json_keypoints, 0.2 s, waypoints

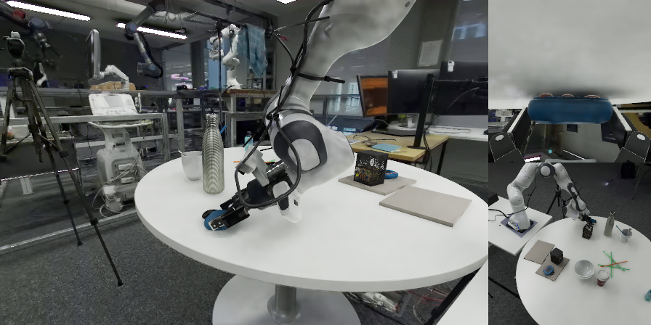R 555 404 16, 57 61 -55, -73 68 -1, 87. Camera 71 625 300, 82 -51 -26, -53 -85 1
{"arm": {"points": [487.3, 331.2, 82.8, 594.8, 367.8, 16.7, 516.1, 440.6, 15.8]}}

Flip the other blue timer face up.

{"arm": {"points": [487.1, 331.0, 83.9, 594.4, 366.7, 16.9, 515.8, 440.2, 16.6]}}
